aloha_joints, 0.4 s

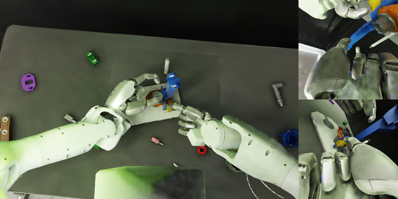R joints 51 -50 9 96 12 -26 -15, 440 -71 66, 34 93 -15, 1 16 99, 23, tips -49 -74 198, -47 -104 196, -29 -73 101, -9 -77 96, 10 -85 87. L joints 74 -37 -21 88 -37 -44 21, 473 -27 159, 18 -94 -28, 98 19 0, 34, tips -46 75 196, -45 117 195, -23 80 98, -2 81 92, 15 86 84. Camera 175 2 1053, 28 0 -96, 0 -100 0
[1.295, -0.643, -0.360, 1.543, -0.647, -0.760, 0.366, 0.36, -0.046, 0.075, 0.196, -0.045, 0.117, 0.195, -0.023, 0.080, 0.098, -0.002, 0.081, 0.092, 0.015, 0.086, 0.084, 0.894, -0.864, 0.164, 1.675, 0.211, -0.451, -0.263, 0.25, -0.049, -0.074, 0.198, -0.047, -0.104, 0.196, -0.029, -0.073, 0.101, -0.009, -0.077, 0.096, 0.010, -0.085, 0.087]

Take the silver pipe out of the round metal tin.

[1.295, -0.643, -0.360, 1.543, -0.647, -0.760, 0.366, 0.38, -0.046, 0.075, 0.196, -0.045, 0.116, 0.195, -0.023, 0.080, 0.098, -0.002, 0.081, 0.092, 0.015, 0.086, 0.084, 0.900, -1.022, 0.145, 1.771, 0.133, -0.378, -0.266, 0.27, -0.049, -0.075, 0.198, -0.046, -0.104, 0.196, -0.029, -0.073, 0.101, -0.009, -0.077, 0.096, 0.010, -0.085, 0.087]
